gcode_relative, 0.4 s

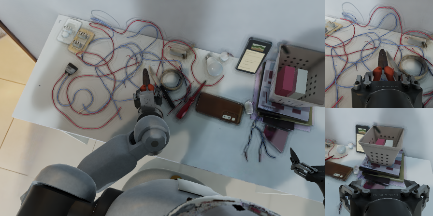R 306 -336 153, 79 22 -57, 28 -96 1, 102. L 392 204 55, 65 27 -71, 38 -93 -1, 54. Camera 75 59 971, 27 8 -96, 27 -96 0

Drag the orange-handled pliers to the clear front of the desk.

T2 G91 G1 X-1.0 Y0.0 Z-1.2 A0.1 B0.0 C-0.4 S12.4
